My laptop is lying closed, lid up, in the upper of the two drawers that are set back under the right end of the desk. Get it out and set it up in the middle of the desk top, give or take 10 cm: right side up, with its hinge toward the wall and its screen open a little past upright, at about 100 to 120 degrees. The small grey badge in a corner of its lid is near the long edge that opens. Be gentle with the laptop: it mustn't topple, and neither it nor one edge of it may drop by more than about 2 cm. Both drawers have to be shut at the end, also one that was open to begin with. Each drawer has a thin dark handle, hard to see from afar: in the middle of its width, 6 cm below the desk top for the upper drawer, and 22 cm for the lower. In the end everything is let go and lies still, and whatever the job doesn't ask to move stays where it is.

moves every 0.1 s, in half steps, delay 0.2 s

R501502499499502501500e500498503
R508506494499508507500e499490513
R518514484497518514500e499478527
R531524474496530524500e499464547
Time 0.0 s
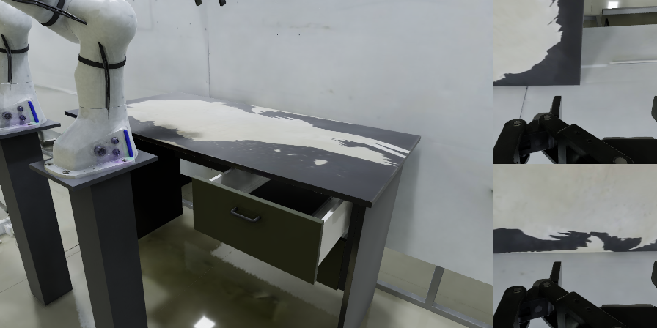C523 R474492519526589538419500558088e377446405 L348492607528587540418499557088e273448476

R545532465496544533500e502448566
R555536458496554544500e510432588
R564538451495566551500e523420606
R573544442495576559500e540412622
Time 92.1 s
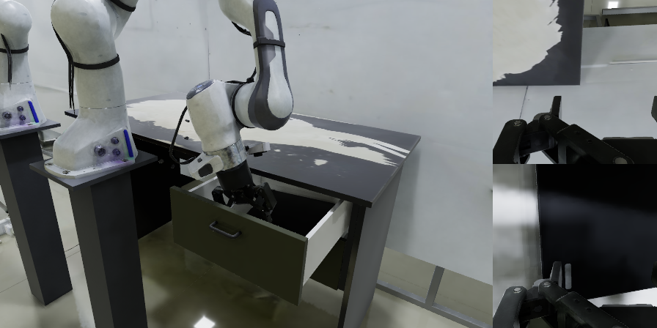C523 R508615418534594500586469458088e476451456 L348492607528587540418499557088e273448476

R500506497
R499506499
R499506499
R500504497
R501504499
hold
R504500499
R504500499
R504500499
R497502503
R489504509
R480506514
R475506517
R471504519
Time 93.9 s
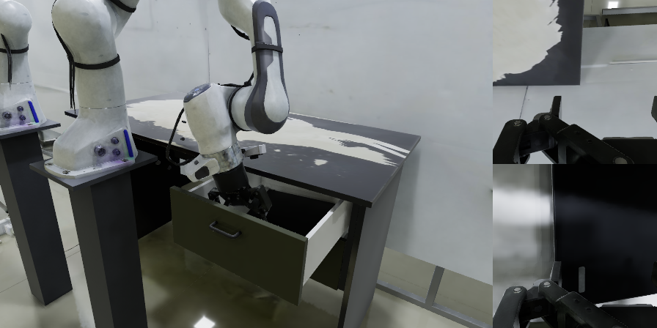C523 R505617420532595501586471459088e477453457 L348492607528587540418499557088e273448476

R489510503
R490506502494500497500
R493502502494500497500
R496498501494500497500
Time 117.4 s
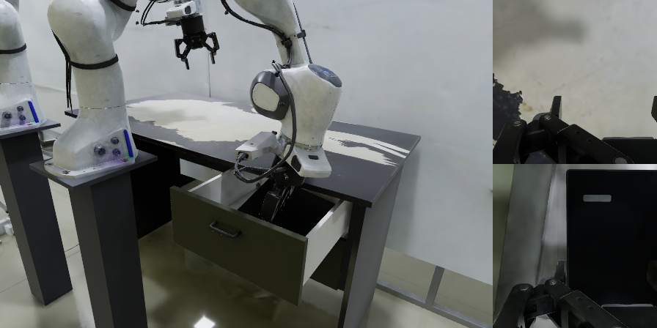C523 R517606411477597510542500591081e475451450 L464542544517598506594482530088e344429537

L581618250473584499500e633610524
L564590314479560499500e602590518
L553588317476556496500e599598513
L543580321474554495500e592602509
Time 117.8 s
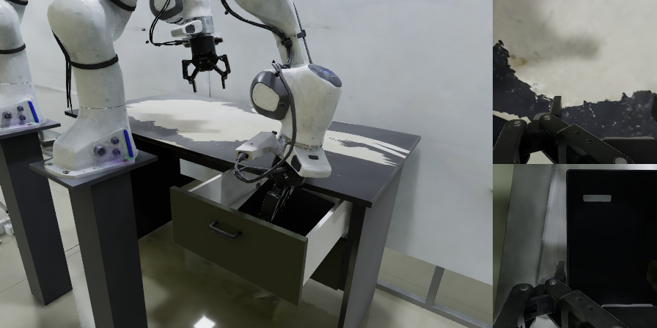C523 R517606411477597510542500591081e475451450 L473557511515598489599485495088e360440540

L533576306473556493500e588608502
L524572306473552493500e582610496
L517566324473546493500e573606493
L516556357476538493500e559594494
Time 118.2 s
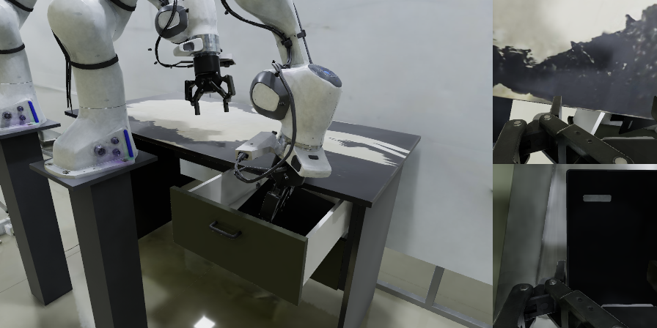C523 R517606411477597510542500591081e475451450 L477567482511596474593481470088e372452540

L516542395482528493500e545578497
L515528433486518495500e531558500
L514516466493510496500e518538504
L511508486496506496500
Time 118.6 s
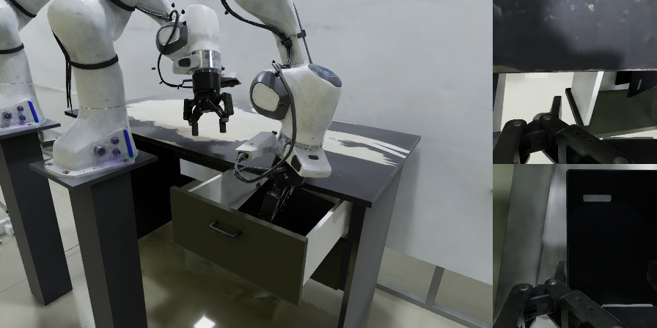C523 R517606411477597510542500591081e475451450 L477575461507592462586475455088e380463538

L510504493
L507504496
L506506494
L504506496
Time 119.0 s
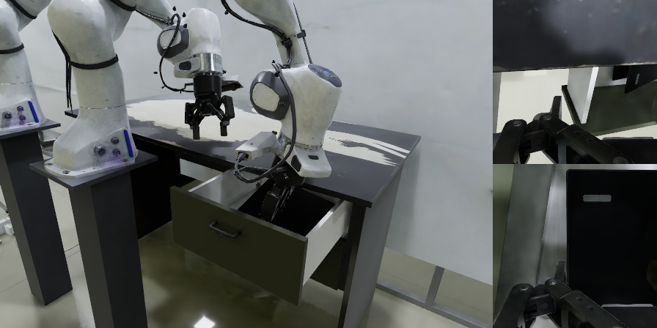C523 R517606411477597510542500591081e475451450 L478576458507591460585473454088e381466538

L503506494
L503506497
L501504499
hold
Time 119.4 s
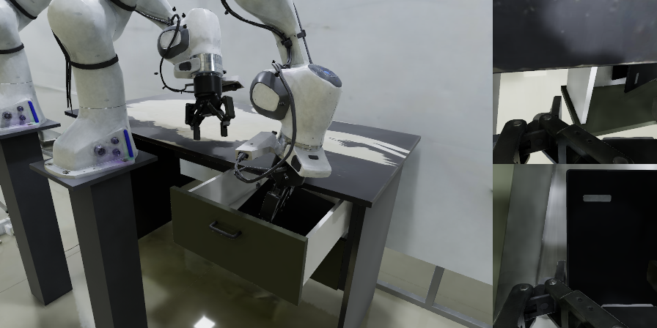C523 R517606411477597510542500591081e475451450 L478576458508591460584472453088e381467538

hold
hold
hold
hold
